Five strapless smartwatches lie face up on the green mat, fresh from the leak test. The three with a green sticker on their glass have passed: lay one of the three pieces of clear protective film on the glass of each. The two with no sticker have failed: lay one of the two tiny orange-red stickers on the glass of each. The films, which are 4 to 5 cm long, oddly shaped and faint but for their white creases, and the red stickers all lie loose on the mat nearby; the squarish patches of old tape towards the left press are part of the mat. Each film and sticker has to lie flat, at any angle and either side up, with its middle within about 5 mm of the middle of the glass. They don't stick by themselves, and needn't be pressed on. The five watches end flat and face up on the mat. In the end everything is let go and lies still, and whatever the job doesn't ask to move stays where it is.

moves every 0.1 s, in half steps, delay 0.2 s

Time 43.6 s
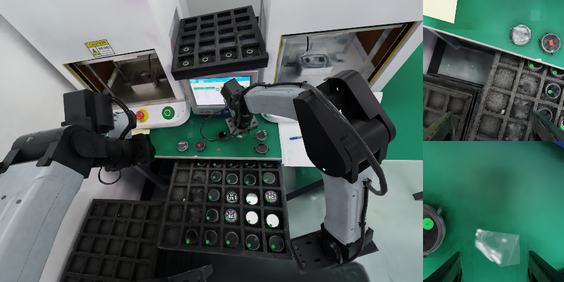C557 R505646351490596525594501534051 L435598307491590543597499523060

R498496500
R498494500
R498496500
hold
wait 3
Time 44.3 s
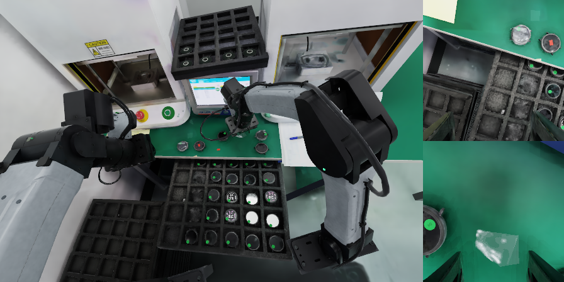C557 R505645351490596526594501534051 L435598307491590543597499523060

R500516498
R502532499
R502542499
R506554493
R507556487495500497500
R509558488493500496500
R510558486491500496500
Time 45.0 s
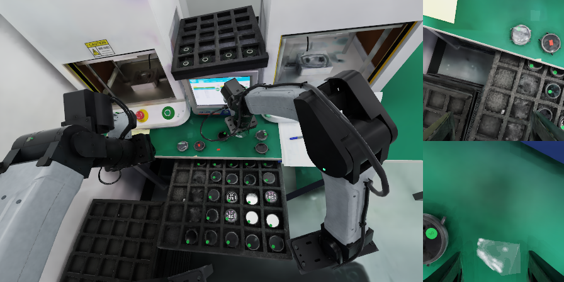C557 R504646353488595530594501534051 L435598307491590543597499523060

R510560484491500496500
R511560482489500493500
R513558481487502493500
R513554481487500493500
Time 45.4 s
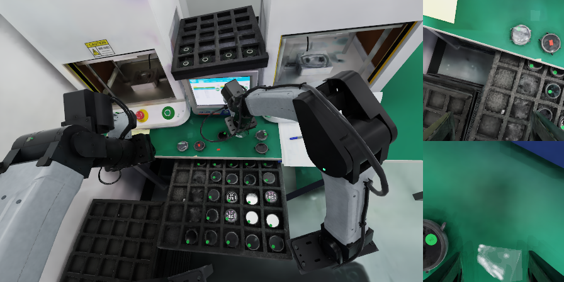C557 R504647353487594531594502534051 L435598307491590543597499523060

R511550480489500493500
R511550482489500493500
R513550481489500493500
R511544482489500493500
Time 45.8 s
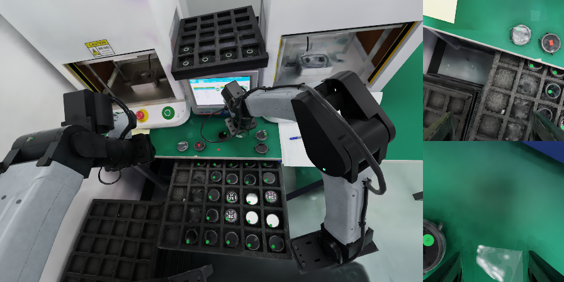C557 R504648353487594531594502534051 L435598307491590543597499523060

R510528486493500496500
R506520491495502497500
R507520489495502497500
R507518489495500497482
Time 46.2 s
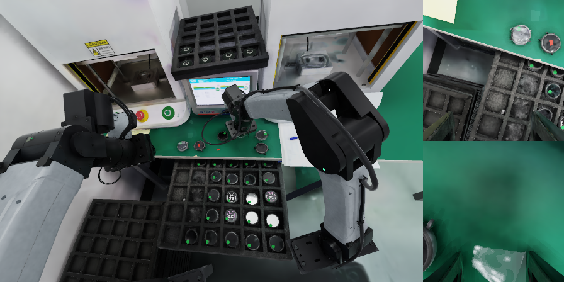C557 R505652352489595529594501534051 L435598307491590543597499523060

R506520491495500497482
R507518489494500499489
R505518489494500499494
R505518489494500499494
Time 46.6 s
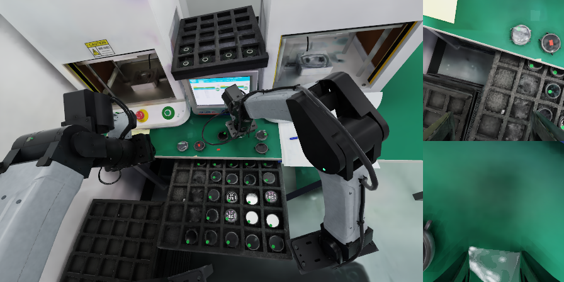C557 R505652352489595529594500534040 L435598307491590543597499523060

R505518489494500499494
R505494489494500499504
R505470489494500499500
R493442488494500499500
R480414489
R445408490
R417412487
R418440480
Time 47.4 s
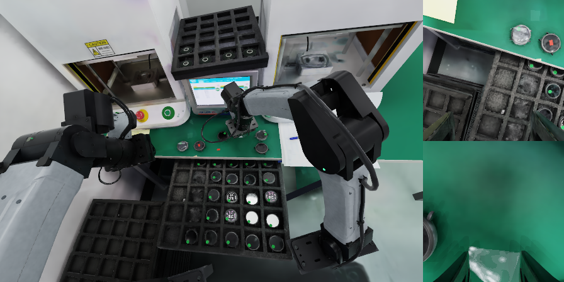C557 R504647352491596526594500533040 L435598307491590543597499523060

R440472477
R475498484497506497500
R494506492497506495500
R498498501499506498500
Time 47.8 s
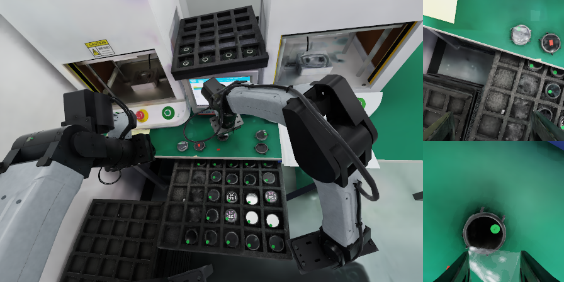C557 R491640348488596527593502536040 L435598307491590543597499523060

R497486505
R496482507
R494482507
R494482507
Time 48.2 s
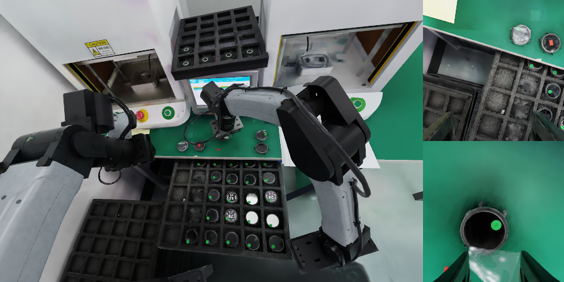C557 R492643347490596525594501534040 L435598307491590543597499523060

R496482507
R497484505
R500490502
R500496500
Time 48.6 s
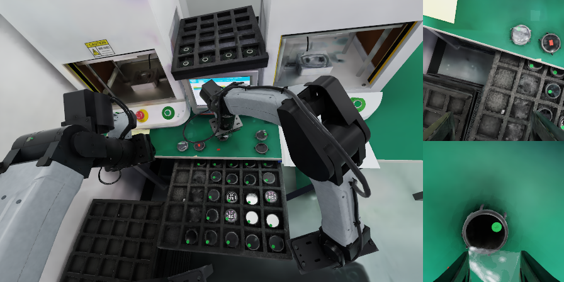C557 R491641348490596526594501533040 L435598307491590543597499523060

R500496500
R500496502
hold
hold
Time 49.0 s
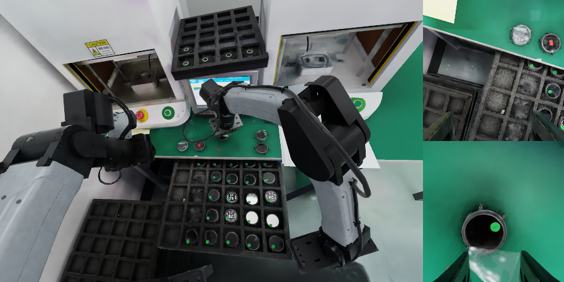C557 R491641348490596526594501533040 L435598307491590543597499523060

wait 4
R490514506
R480530514
R475538517
R474546514
R478538507
R482526508
R486514507
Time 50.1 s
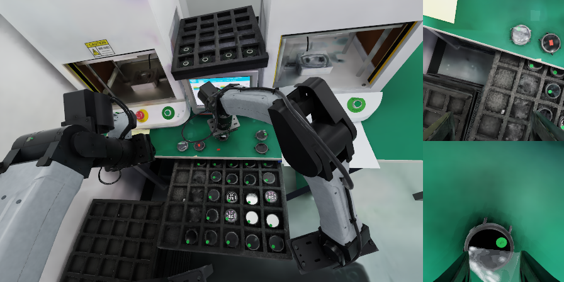C557 R489646350491596525594500533040 L435598307491590543597499523060

R490510506
R493512502
R493512502
R493512502
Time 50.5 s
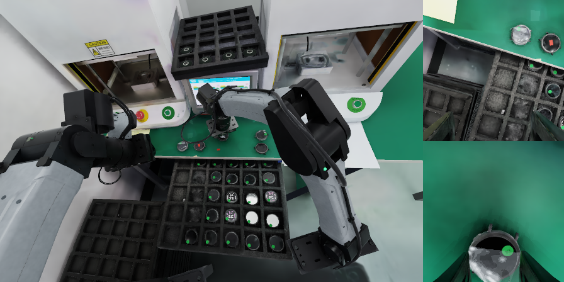C557 R488646351490596526594501533040 L435598307491590543597499523060

R494510500
R496506499
hold
hold
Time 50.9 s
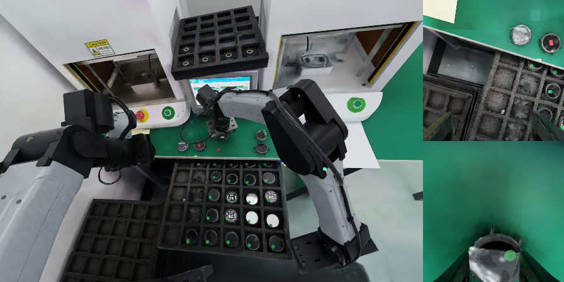C557 R487648351490596526594501533040 L435598307491590543597499523060

hold
hold
R502500500500500498515
R502500500500500498515
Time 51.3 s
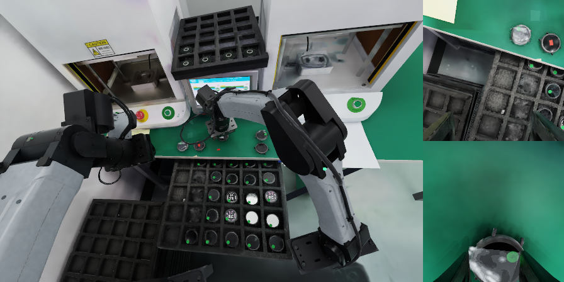C557 R487648351490596526594501533040 L435598307491590543597499523060

R500500500500500500511
hold
hold
hold
